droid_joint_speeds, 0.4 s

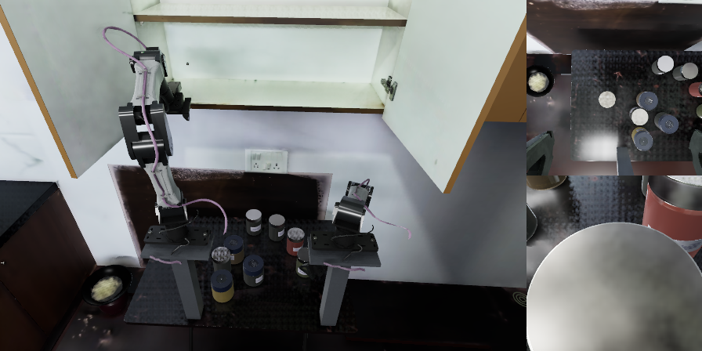R joints -22 203 59 74 -53 -62, 198 -196 81, 49 67 -56, 78 -62 -6, 90. L joints 13 74 90 -79 7 10, 273 304 710, 48 -1 -87, 2 -100 2, 90. Camera -650 -41 1141, 81 4 -58, 5 -100 0

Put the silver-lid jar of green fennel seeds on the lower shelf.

[0.01, -0.01, 0.01, -0.01, 0.01, 0.01, 0.00, 0.00, 0.00, 0.00, 0.00, 0.00, 0.00, 0.00]
